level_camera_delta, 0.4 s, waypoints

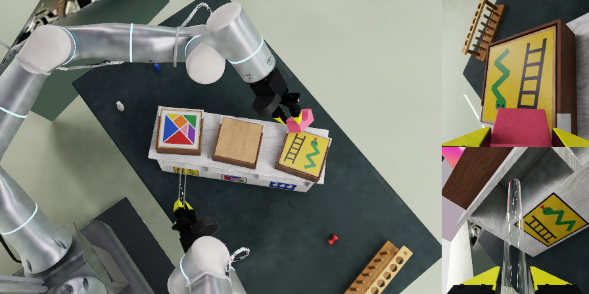R -120 1421 240, -38 34 86, 64 77 -2, 19. L 200 1272 465, 52 73 -44, -74 64 20, 40. Camera 1533, 0 96 29, 100 0 0

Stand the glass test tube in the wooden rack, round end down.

R546489413495484503486 L500497498499500500460
